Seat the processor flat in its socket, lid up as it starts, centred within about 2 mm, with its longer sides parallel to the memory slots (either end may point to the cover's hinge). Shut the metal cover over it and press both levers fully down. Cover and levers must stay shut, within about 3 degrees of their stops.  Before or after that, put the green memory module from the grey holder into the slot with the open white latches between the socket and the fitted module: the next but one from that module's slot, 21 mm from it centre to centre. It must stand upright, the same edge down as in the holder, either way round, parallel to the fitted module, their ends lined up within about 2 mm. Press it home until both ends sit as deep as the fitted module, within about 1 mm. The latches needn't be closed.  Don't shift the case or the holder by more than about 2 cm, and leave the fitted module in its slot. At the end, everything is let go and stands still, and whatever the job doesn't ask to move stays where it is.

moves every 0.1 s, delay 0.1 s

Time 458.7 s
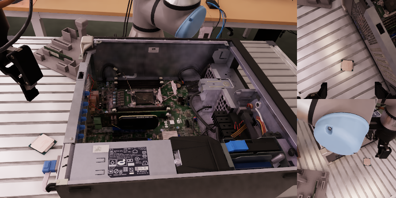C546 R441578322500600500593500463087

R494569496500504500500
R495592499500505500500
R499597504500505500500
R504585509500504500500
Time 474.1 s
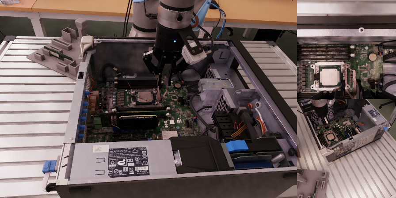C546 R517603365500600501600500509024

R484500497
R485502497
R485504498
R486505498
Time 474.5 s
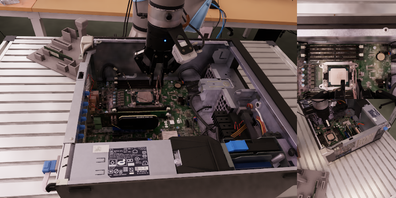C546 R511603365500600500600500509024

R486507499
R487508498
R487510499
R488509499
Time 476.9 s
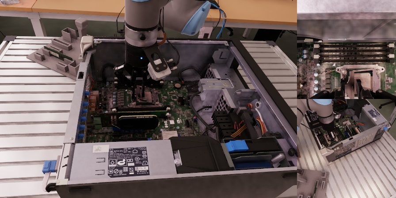C546 R499614363500600500600500509024

R498502500
R498502499
R499502499
R498502499
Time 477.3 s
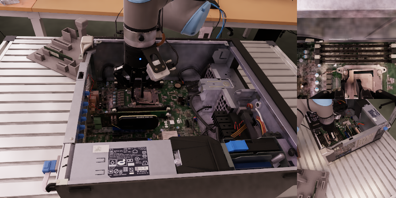C546 R499615363500600501600500509024

R498502500
R498503500
R498503500
hold
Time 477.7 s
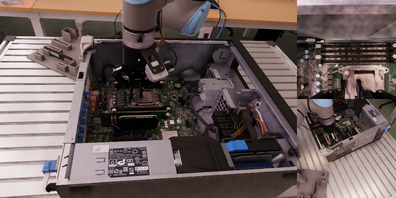C546 R498616363500600501600500509024

hold
hold
hold
R500494499
R500488499
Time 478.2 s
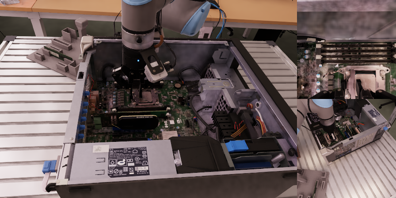C546 R498616363500600501600500509024

R500483497496500500476
R500484495493500500476
R499484493491500499478
R499485493491500499493
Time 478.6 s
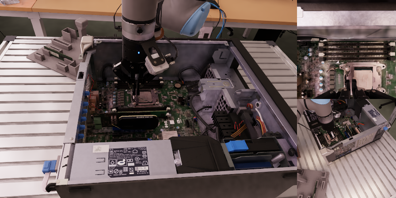C546 R498611362500600495600500509004

R499485493491500499500
R500485494491500499500
R499490495494500499500
R500496498
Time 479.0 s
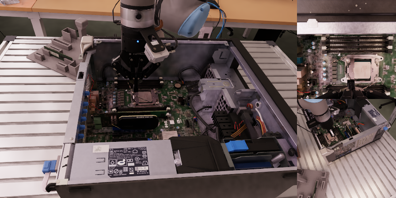C546 R497605360502599484600500509000

hold
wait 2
R501500495
R502500489
R502500485
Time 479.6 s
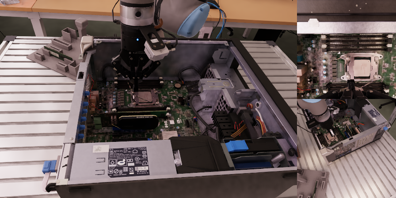C546 R498605359502599483600499509000

R502500485
R500502486
R499504488
R496507492
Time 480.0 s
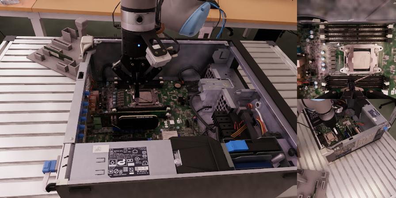C546 R498606354502599483600499509000

R495508496
R494508499
R496508500
R497508500
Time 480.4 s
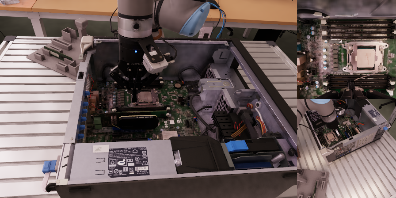C546 R497608352502598483600499509000

R497508500
R497507500
R498506500
R499505500
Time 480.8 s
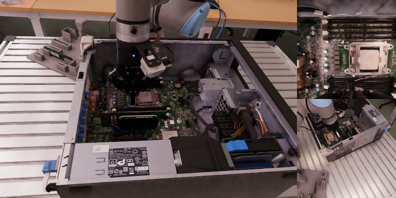C546 R496611352502599483600499509000

R498505500
R498504500
R498504500
R499504500
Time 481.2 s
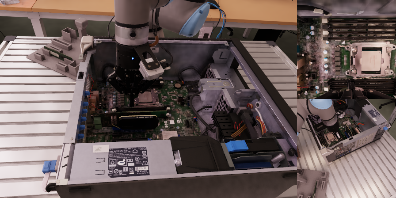C546 R495613352502599483600499509000

R499503500
R500503500
R500503500
R500503500
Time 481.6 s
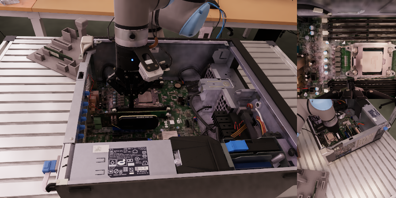C546 R495614352502599483600499509000

R499503500
R499502500
R499503500
R500502500
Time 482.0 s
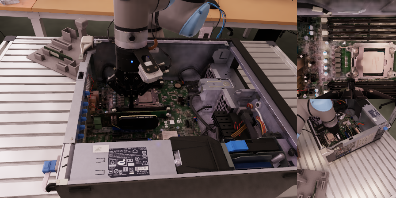C546 R495615352502599483600499509000

R500503500
R500503500
R500503500
R499503500
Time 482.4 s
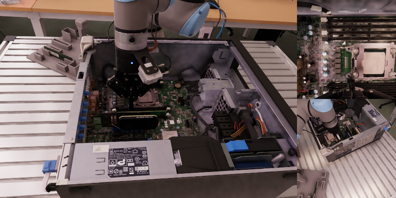C546 R495616352502599483600499509000

R499501500
R499501500
R500500499
hold
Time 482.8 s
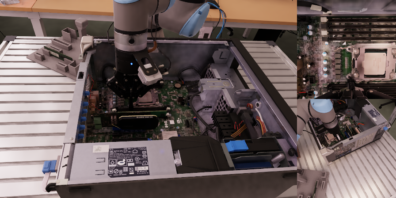C546 R495617352502599483600499509000

R499495500
R497490499500500501500
R493490500502500503500
R490495500503500505500
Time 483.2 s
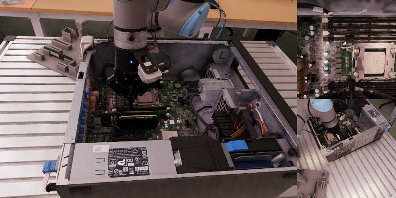C546 R494615352502599483600500509000

R491498500503500505500
R492499500503500504500
R492498499503501504500
R492498500503501504500
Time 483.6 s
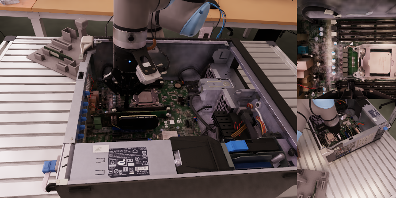C546 R491614352496599487599505509000

R493498500502501504500
R493495500502500503500
R492492500503500504500
R493489500503500503500
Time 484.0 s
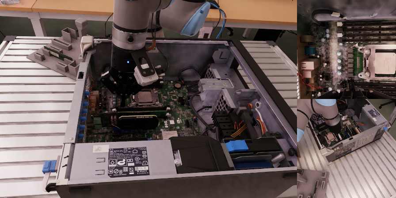C546 R488613352491599490599509509000

R495487500502500503500
R498491499
R499495499
hold
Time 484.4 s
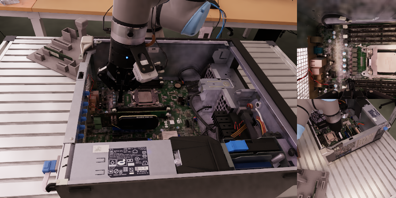C546 R487609352489599492599512509000

hold
R498499506503500501500
R495496521509501504500
R492491539517500507500
R490485550521500509500
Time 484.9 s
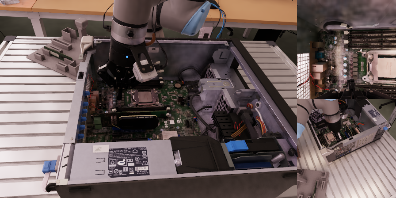C546 R486609357486599499599514509000

R489482548520499509500
R492485535514499507500
R496492516507499504500
R499498504
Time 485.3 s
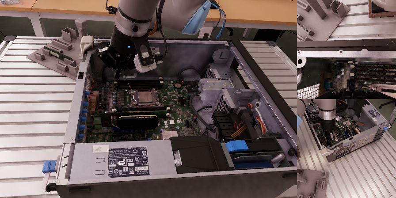C546 R483603372476595521597521514000

hold
hold
hold
R505499501
R511498501
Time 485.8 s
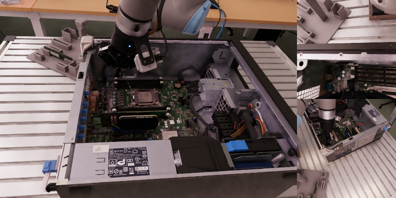C546 R483603372476595522597522515000

R515497502500500499500
R516497501500500498500
R516497501500501496500
R516498501500501495500
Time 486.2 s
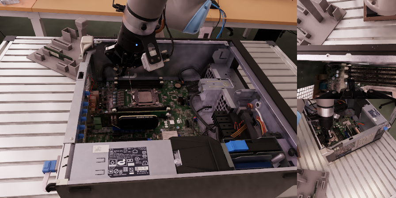C546 R488602373477595522597520515000

R516500502501502494500
R516501501501502494500
R516502501501502494500
R516502501500501494500
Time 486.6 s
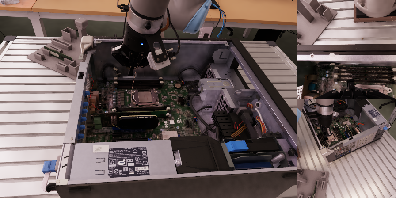C546 R493602374484596523598513512000

R516504502500501494500
R516504501500501493500
R515506502501502494500
R514507502501502494500
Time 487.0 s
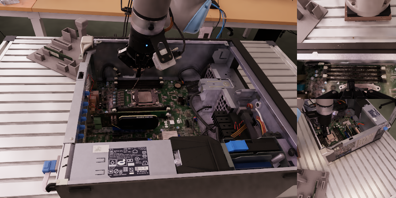C546 R499603374492597523599505511000

R513509502501501496500
R512510502501500497500
R508507501
R507507501
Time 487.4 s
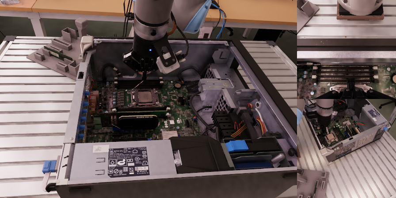C546 R503606374497597525599501510000

R507507502
R507508502
R506508502
R505508501
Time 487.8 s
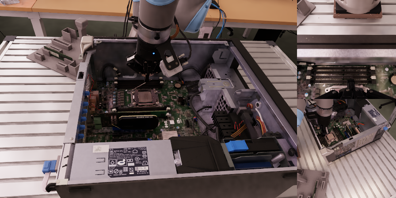C546 R505609375497597525600500510000

R505508502
R505506501
R504506501
R504506501
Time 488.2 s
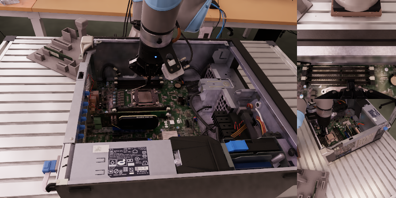C546 R507611375497597525600500510000

R503506501
R503505501
R502504501
R503504501
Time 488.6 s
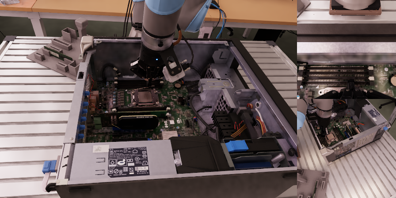C546 R508613375497597525600500510000

R502503501
R502503501
R501503501
R502504500
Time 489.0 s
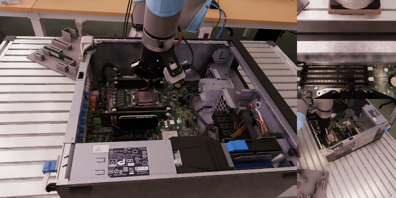C546 R508614376497597525599500510000

R502504500
R502503501
R501503501
R501503501
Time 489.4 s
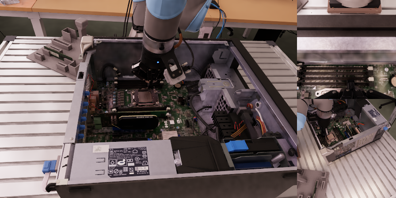C546 R508615376497597525600500510000

R502503500
R502503501
R502503501
R501503501
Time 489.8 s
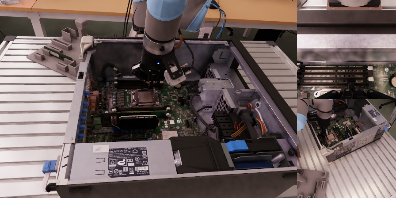C546 R509616376497597525599500510000

R501502500
hold
hold
hold
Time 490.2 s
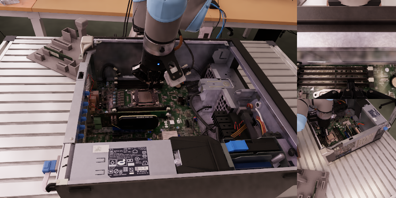C546 R509616376497597525600500510000

hold
R501497499500501499520
R501493497500500499520
R500489496500500500519
R500488495499500500506
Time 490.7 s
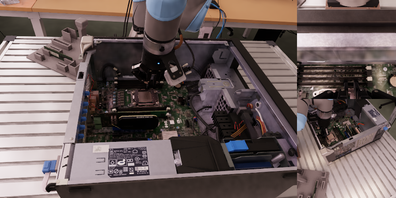C546 R509615375498597525600499510017

R500492497
R500496499
hold
hold
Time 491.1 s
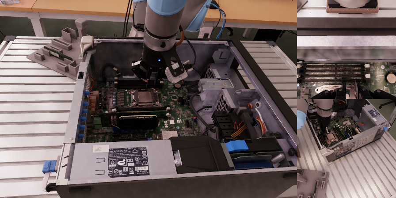C546 R509613374498597524600500509020

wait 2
R495491496499500500500
R485466488495500499500
R472434481490501498500
R466408485485501497500
R467400495484501499500
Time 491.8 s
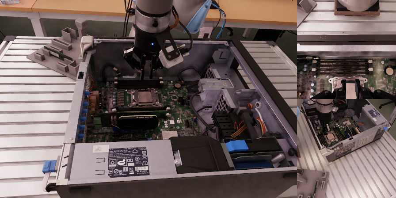C546 R503598370500599517600498509020

R476409506485501500500
R487438508490500501500
R495471506495500501500
R499493501
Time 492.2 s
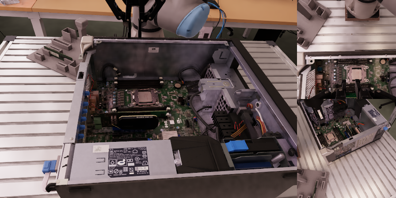C546 R495569371500600500600500508020

hold
hold
hold
R494500500500504500500
R477500500500516500500
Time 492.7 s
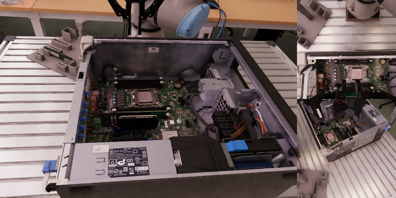C546 R495568372500600500600500508020

R453499502500532500500
R433499506500546500500
R422499515500554500500
R420500523500556500500
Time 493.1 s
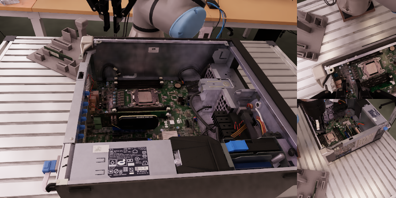C546 R478568373500600500594500467020

R426500529500553500500
R440500529500544500500
R462500521499529500500
R483499510499513500500
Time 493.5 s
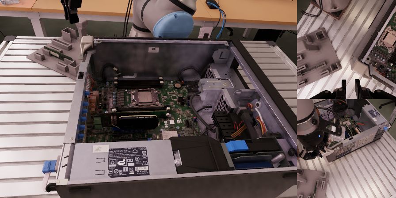C546 R453568383500600501557500418020

R496499502500503500500
hold
hold
hold
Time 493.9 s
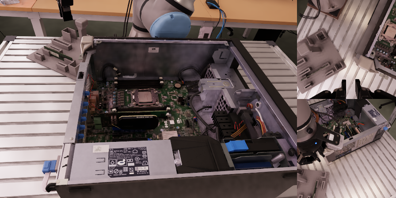C546 R450568385500600500551500414020

hold
R495505502500503500500
R482519507500512500500
R465539516500525500500
R455557527500537500500
